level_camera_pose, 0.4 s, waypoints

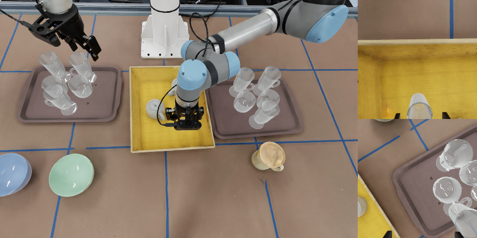R -302 555 502, 0 100 0, -89 0 46, 88. L 54 730 330, 0 100 0, -100 0 -5, 64. Camera 809, 5 91 42, 100 -5 0
R425639375500600500411500546088 L514682333500600500400500495064

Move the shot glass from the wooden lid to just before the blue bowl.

L533660333500600500400500495088
